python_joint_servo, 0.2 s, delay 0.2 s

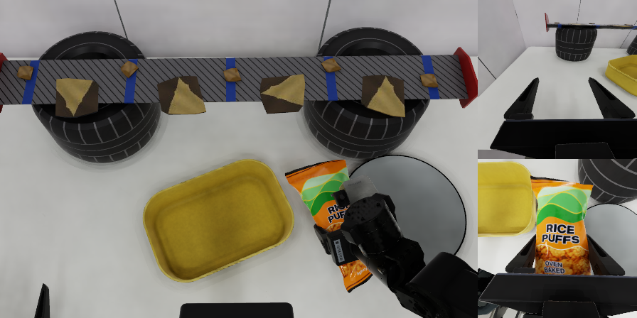R joints 42 84 -44 9 -13 14, 253 -166 88, 62 25 -75, 38 -93 1, 83. L joints 1 1 0 1 -1 -2, 126 347 98, 100 2 -6, 3 -100 5, 96. Camera 5 -2 851, 42 1 -91, 1 -100 0
right.servo_j([0.730, 1.469, -0.760, 0.164, -0.229, 0.252])
right.gripper.move(0.083)
left.servo_j([0.026, 0.026, 0.005, 0.024, -0.011, -0.037])
left.gripper.move(0.096)

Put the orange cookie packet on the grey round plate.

right.servo_j([0.260, 1.341, -0.588, 0.078, 0.045, -0.046])
right.gripper.move(0.077)
